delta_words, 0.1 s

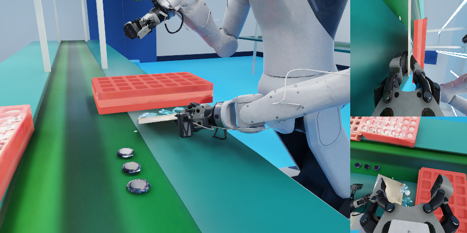R -157 65 1024, -73 56 -39, -48 -2 88, 121. L 14 312 866, -79 26 55, -12 -95 28, 4. Camera 366, 0 33 94, 100 0 0

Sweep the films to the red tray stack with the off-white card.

R tipaway 0 L down 2 away 7 tipaway 0 close 4
